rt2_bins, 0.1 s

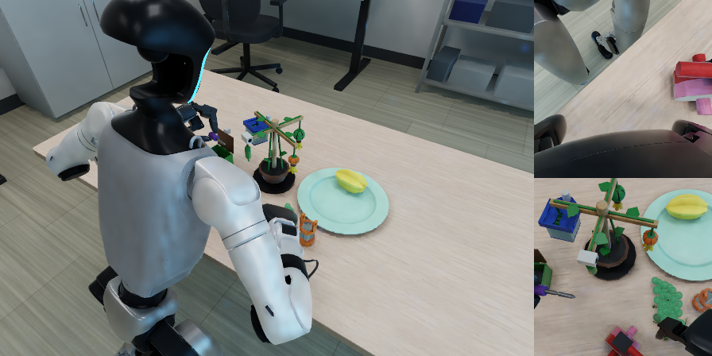R 120 -80 50, -40 38 -84, 61 79 6, 95, tips -40 25 131, -44 135 125, -59 42 53. L 217 158 184, 28 -81 -52, 83 -7 55, 13, tips 23 74 116, 24 95 119, 54 44 49. Camera -220 -413 694, 55 48 -68, 66 -75 0

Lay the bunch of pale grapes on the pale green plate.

0 134 129 129 124 119 137 0 128 128 128 128 128 128 128 128 128 128 128 128 128 128 128 255 128 128 128 128 128 128 128 128 128
